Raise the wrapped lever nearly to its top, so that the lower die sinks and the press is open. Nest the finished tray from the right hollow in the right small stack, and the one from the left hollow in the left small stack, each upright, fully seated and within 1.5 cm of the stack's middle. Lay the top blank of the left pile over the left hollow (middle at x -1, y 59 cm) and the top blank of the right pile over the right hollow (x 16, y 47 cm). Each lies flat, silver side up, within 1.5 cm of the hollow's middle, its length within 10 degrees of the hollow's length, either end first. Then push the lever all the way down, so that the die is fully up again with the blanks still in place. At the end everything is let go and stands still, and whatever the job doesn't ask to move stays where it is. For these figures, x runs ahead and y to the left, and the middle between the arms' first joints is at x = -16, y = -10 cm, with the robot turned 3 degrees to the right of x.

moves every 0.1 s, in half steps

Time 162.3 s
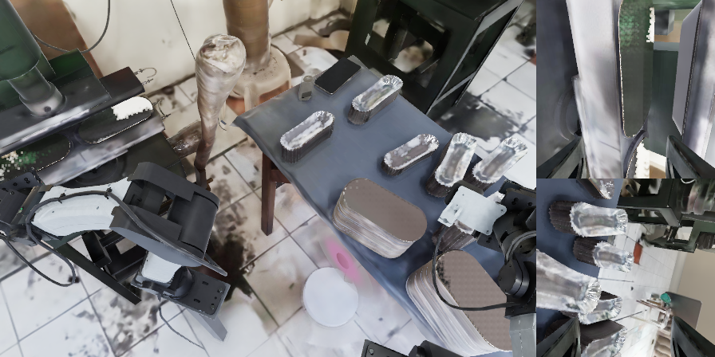C558 R602629324536551578520414547060 L378652348453551572473414543050

L519518489491500488500
L509504490496500495500
L504500492
L504496492
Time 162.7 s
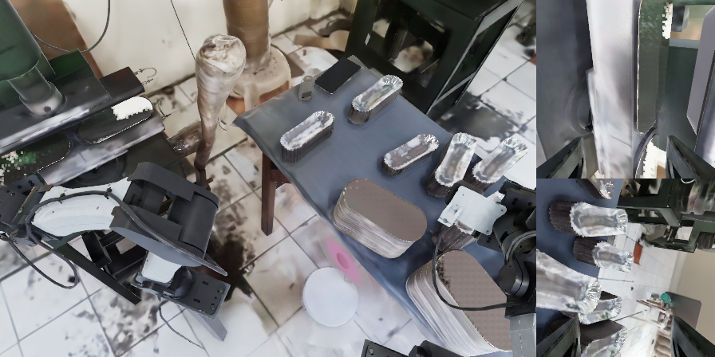C558 R602629324536551578520414547060 L379654348455554571470416545050

L502496495
L502496495
L502496495
L502496495
L502496495
L503494497
L502492499
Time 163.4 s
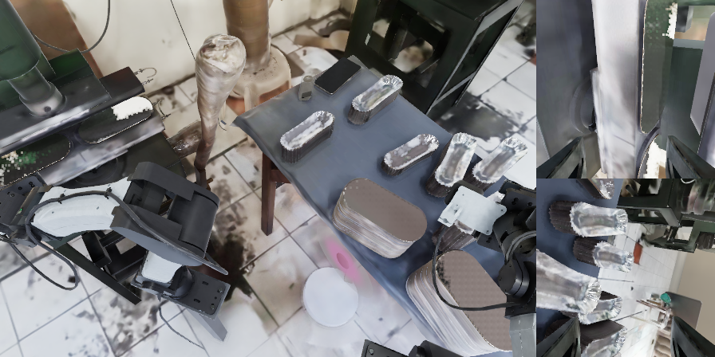C558 R602629324536551578520414547060 L380655347455555570469417546050

L500492500
L500490500
L500490500
L498490501
L498490501
L498490501
L498490501
L498490501
L498490501
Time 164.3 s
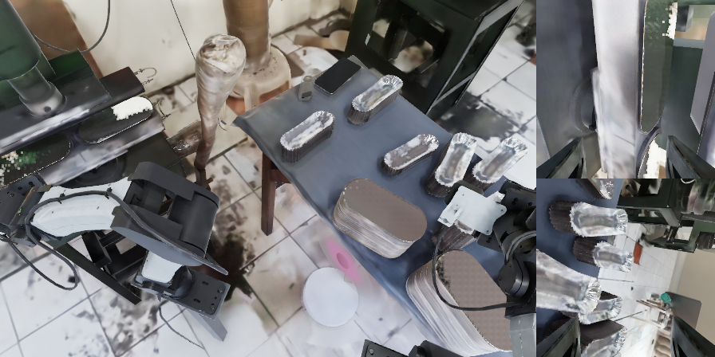C558 R602629324536551578520414547060 L380654347455555570469417546050

L500492500
L500496500
hold
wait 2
L541482530498502501494
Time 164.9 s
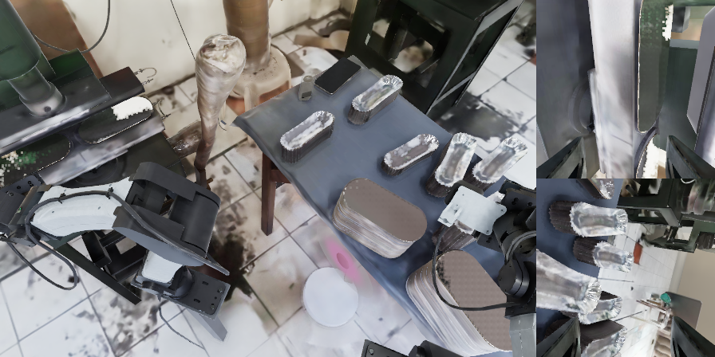C558 R602629324536551578520414547060 L380653347455555570470416546049

L580466556496502501494
L617452568497502503491
L627460555499494498494
L624476524503486490491
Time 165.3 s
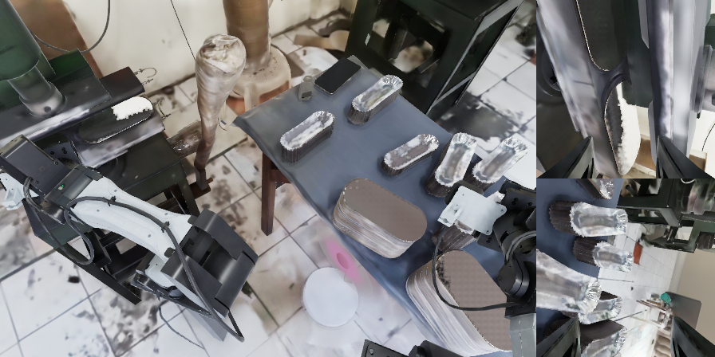C558 R602629324536551578520414547060 L400640360457548576484413546037

L623488504505482485493
L607490507503494486491
L590488520502508489494
L561490544497524491494
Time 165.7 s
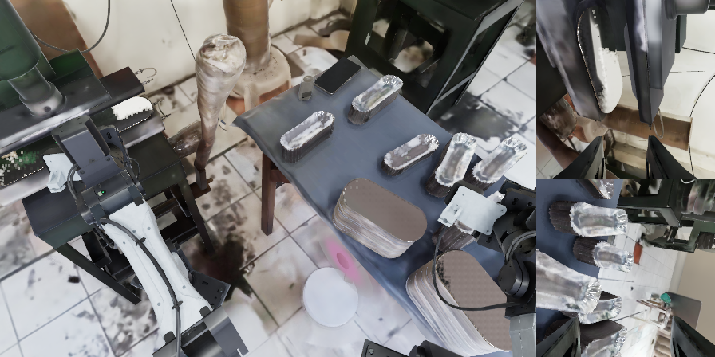C558 R602629324536551578520414547060 L420633364464543583487410541027

L546480560494536496500
L544472573498548501494
L555468580501560504500
L566462580507568506494
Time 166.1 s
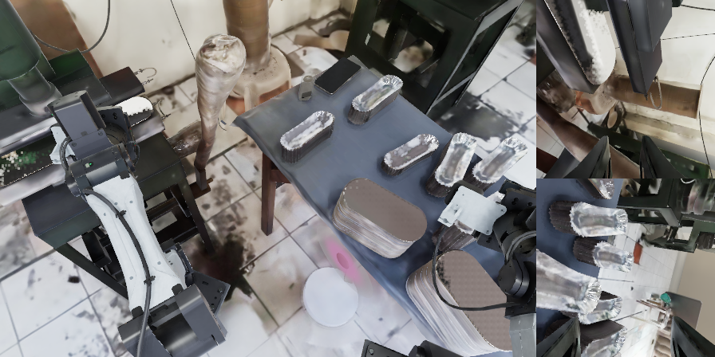C558 R602629324536551578520414547060 L427629374485547587495412547019

L570452581512572508500
L574448579517574511495
L577450576521576509500
L577456570522574509494
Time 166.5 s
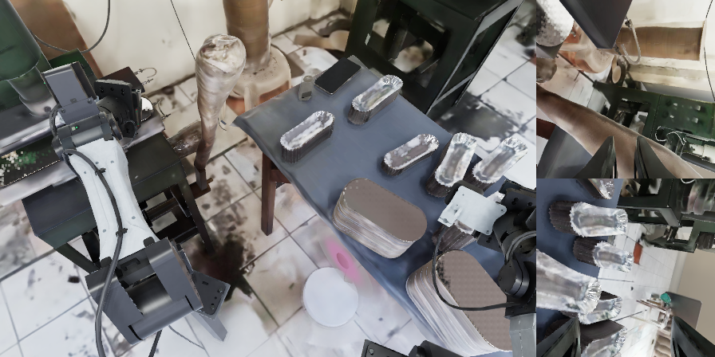C558 R602629324536551578520414547060 L436625386514545588512411544013

L577450565527574509500
L578450561531574508500
L575452558533574507500
L574458551534574505500
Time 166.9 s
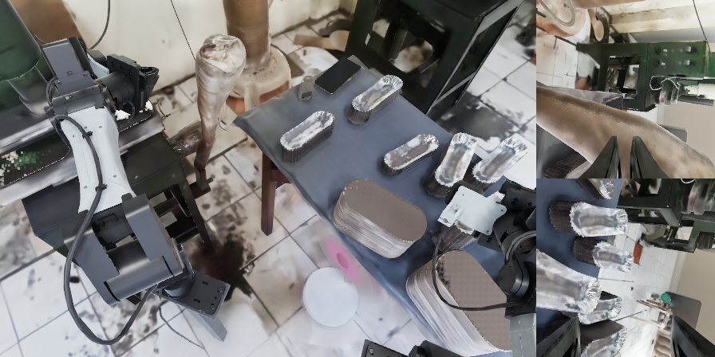C558 R602629324536551578520414547060 L444619395539538584525408529010

L572458546536572504500
L581464553537568501490
L591470562535564502490
L596484575528546500500
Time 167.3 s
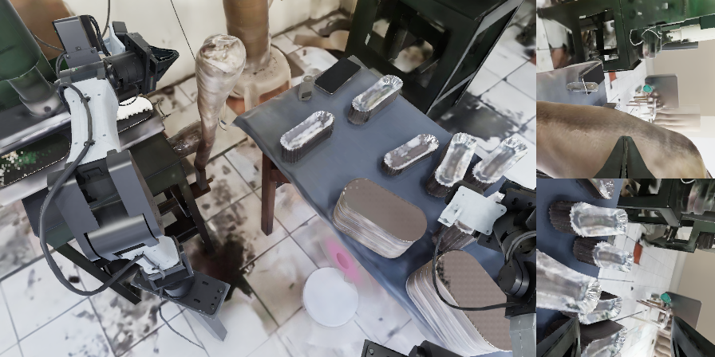C558 R602629324536551578520414547060 L455615404565527571532405507000

L592494581520528501500
L584500584513514500500
L576500591510504498500
L556510554506496500500
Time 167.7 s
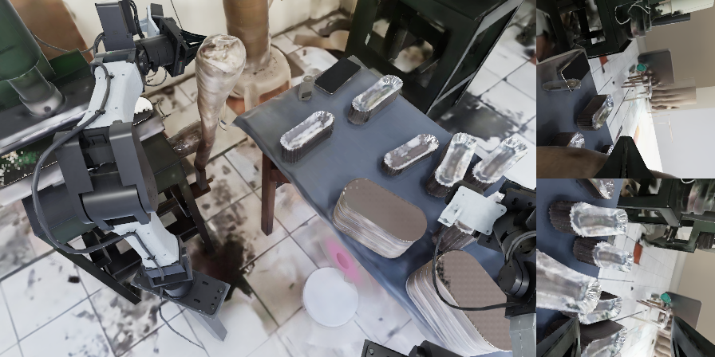C558 R602629324536551578520414547060 L471615417575523562532406495000

L542520510504494500500
L537524473
L548530452500502500500
L563538439496510500500
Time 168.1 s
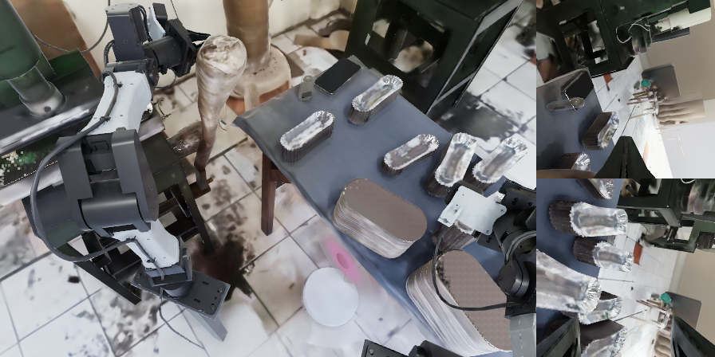C558 R602629324536551578520414547060 L472616417568520570537408490000

L578544429491518499500
L585550419489522500500
L590554415490526502500
L596558409493528505500
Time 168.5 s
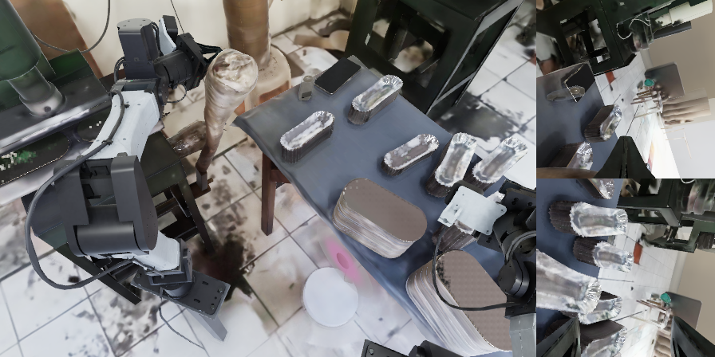C558 R602629324536551578520414547060 L478618408568521570540409488000

L599562406494530507500
L604568400495530508500
L603572398495532510500
L598578396496528512500
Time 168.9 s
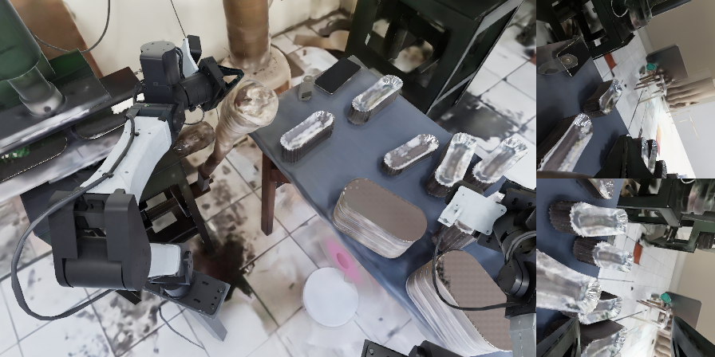C558 R602629324536551578520414547060 L490623395573522564544412480000

L590582398499524513500
L583584401500520517500
L578584405502518518500
L569588410503514520500
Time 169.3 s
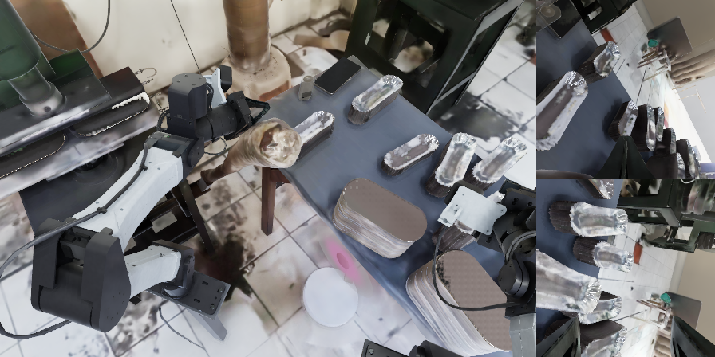C558 R602629324536551578520414547060 L503632379579526556548417472000

L564590414506510521500
L559594418506508523500
L556594422509506524500
L550594428509504524500
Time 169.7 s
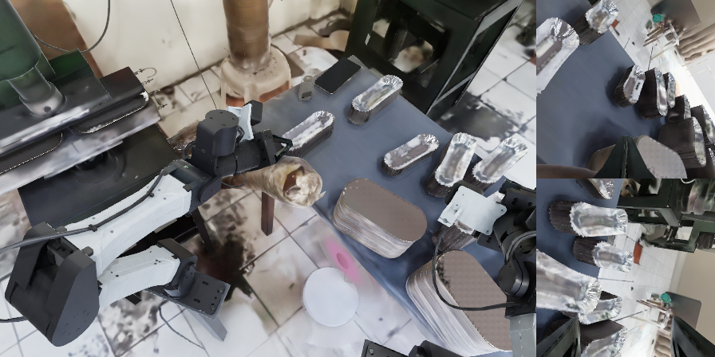C558 R602629324536551578520414547060 L515645363581532549553423463000

L547590431512500526500
L541590438515498522500
L539590443516496520500
L535592451515494518500
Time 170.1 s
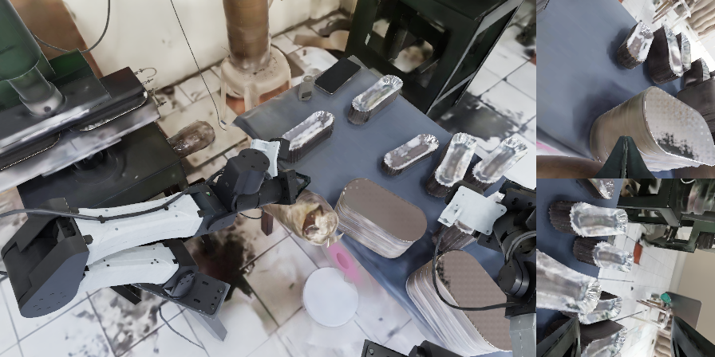C558 R602629324536551578520414547060 L523657350581539544558431456000

L536586453516494515500
L535576457519492510500
L538570458519492506500
L536562463520492501500
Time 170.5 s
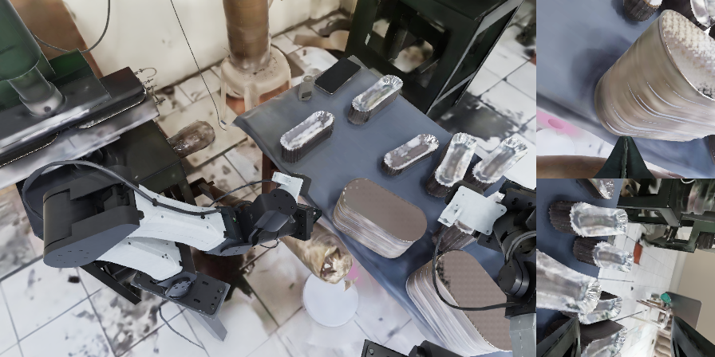C558 R602629324536551578520414547060 L531676337576548542564444448000

L534556466518490498500
L529548470515490494500
L528546471515492494500
L525542476512492493500
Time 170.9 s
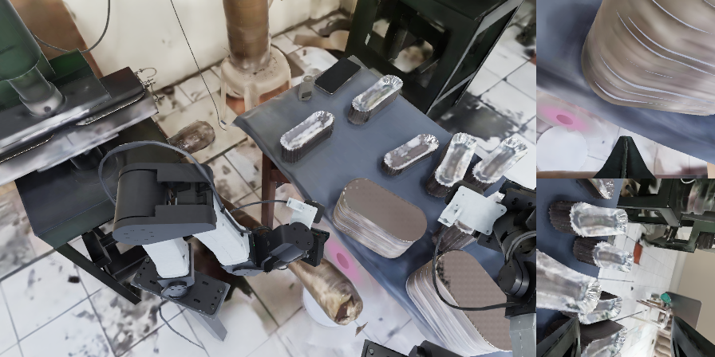C558 R602629324536551578520414547060 L536688329574550544566453442000

L529542474512492493500
L530536476510494492500
L528536477508494493500
L519534482508494493500
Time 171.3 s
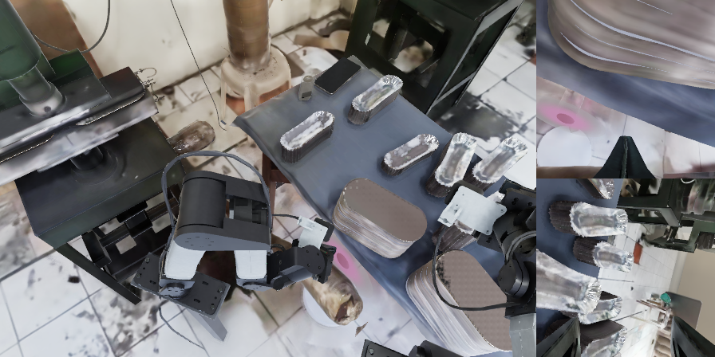C558 R602629324536551578520414547060 L541697324574550545566457439000

L515538482507494495500
L509538484507494495500
L507538485506494498500
L505540485506496498500
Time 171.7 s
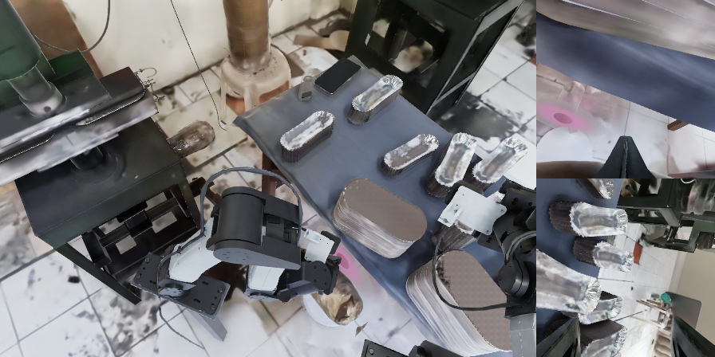C558 R602629324536551578520414547060 L545704320574549545566459436000

L501542485504496500500
L494544483504494500500
L482558475
L476560475499502509500
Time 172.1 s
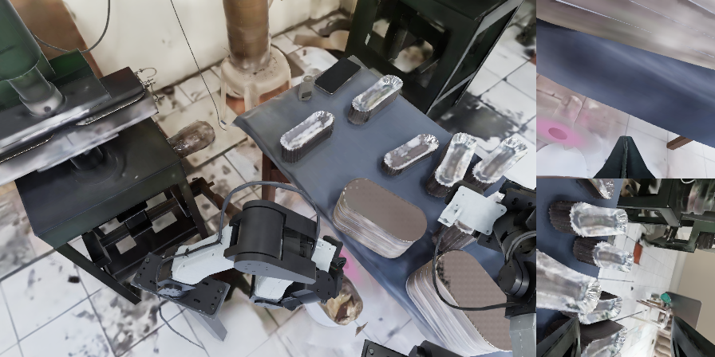C558 R602629324536551578520414547060 L548704320575540553566458438000

L473562474495506515500
L476564470491510521500
L476566470489512523500
L476566470489512523500
L476566470489512523500
L476566470489512523500
L476566470489512523500
L470534477489512523500
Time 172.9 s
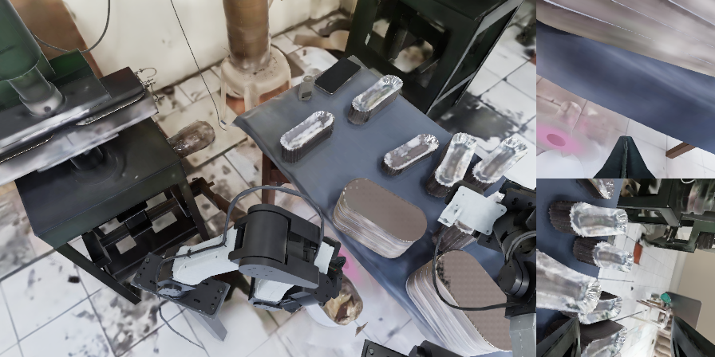C558 R602629324536551578520414547060 L548703321575537555566457439000

L465500485489512523500
L453472489489512523514
L449444502493506515511
L444450506497502514525
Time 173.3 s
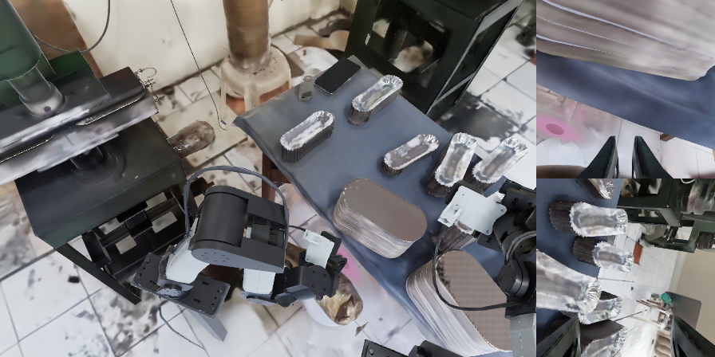C558 R602629324536551578520414547060 L545694318577542548563456436015

L442466504499500515516
L437484502501500519526
L436488500501498519518
L438484499499498515526
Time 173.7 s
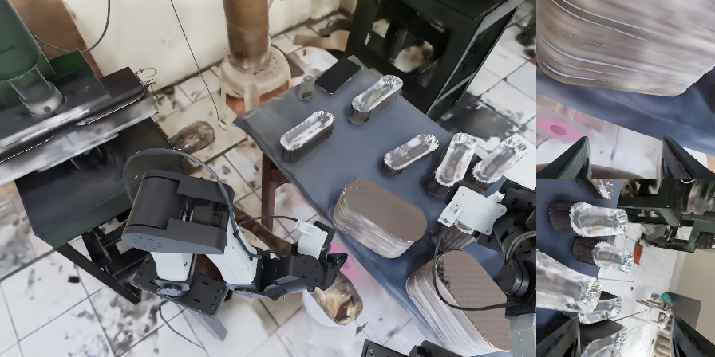C558 R602629324536551578520414547060 L540685319577543547564457436044

L438482499501498515518
L438482499501498515527
L439484501502496516518
L448504504502496516509
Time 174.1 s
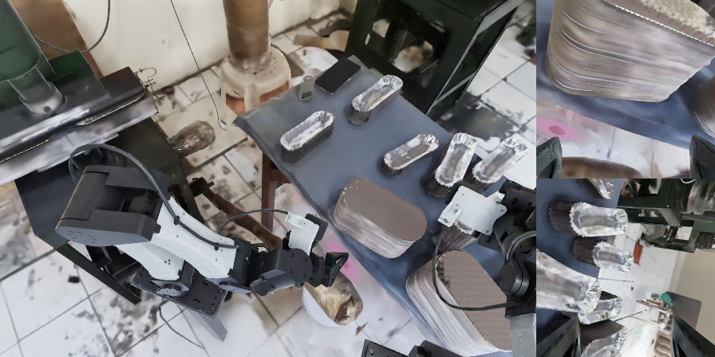C558 R602629324536551578520414547060 L535674318578542546562455436079

L458524507502494518500
L468538505502494518500
L474534505503494514500
L479526506501494508500
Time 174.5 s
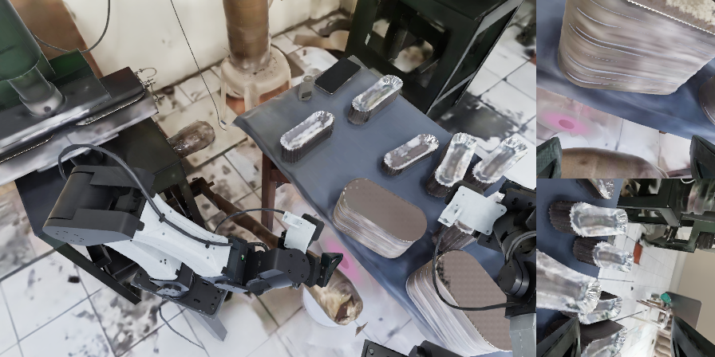C558 R602629324536551578520414547060 L532676318576546546564459435079

L481522507502494506500
L483520506502494506500
L482520504502494506500
L483520506502494506500
L483520506502494506500
L483520506502494506500
L483520506502494506500
L483520506502494506500
L484518504502496506500
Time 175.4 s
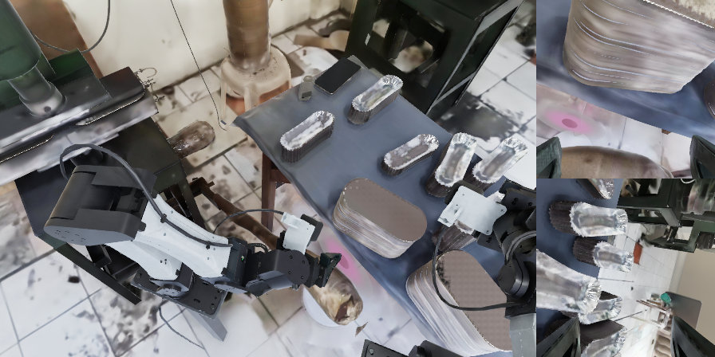C558 R602629324536551578520414547060 L531677318575547547566460436079

L488514502
L494506502
L496504501
L496504501
L496504501
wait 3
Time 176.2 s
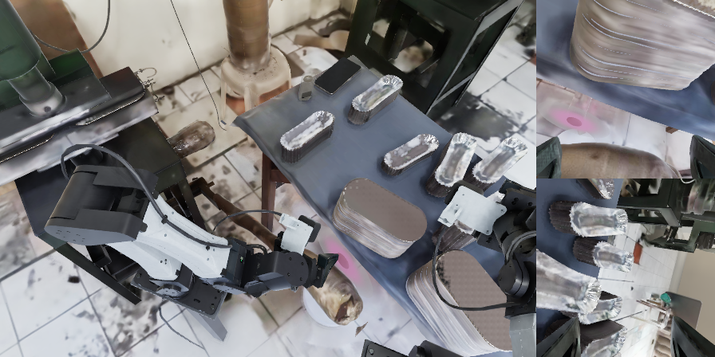C558 R602629324536551578520414547060 L530678319574548548567461436079

hold
hold
hold
hold
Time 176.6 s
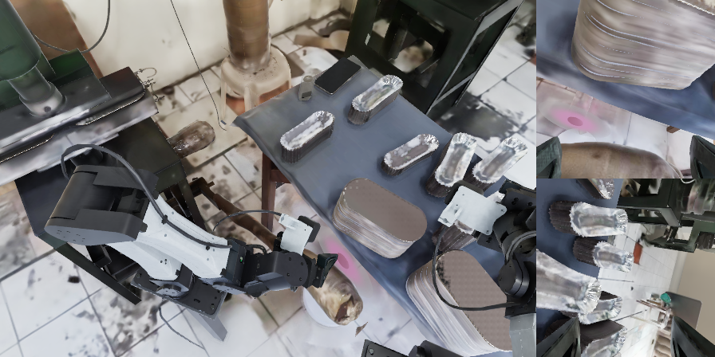C558 R602629324536551578520414547060 L530678319573548548567461436079

hold
hold
hold
hold
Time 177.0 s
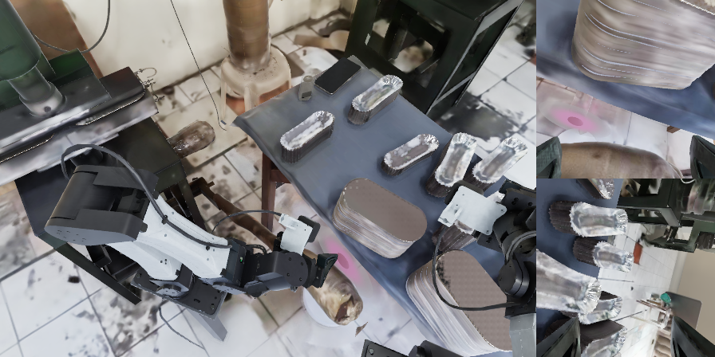C558 R602629324536551578520414547060 L530678319573548548567461436079

hold
hold
hold
hold
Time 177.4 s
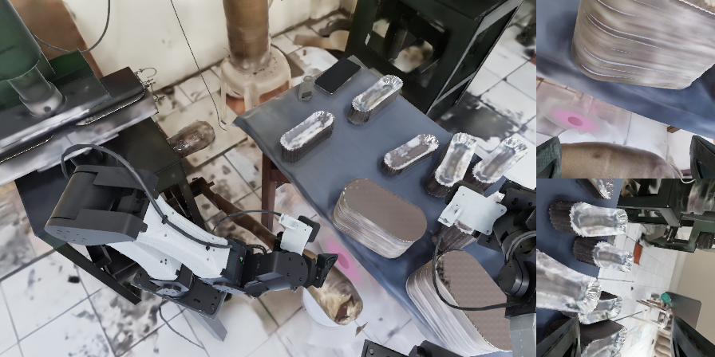C558 R602629324536551578520414547060 L530678319573548548567461436079

done
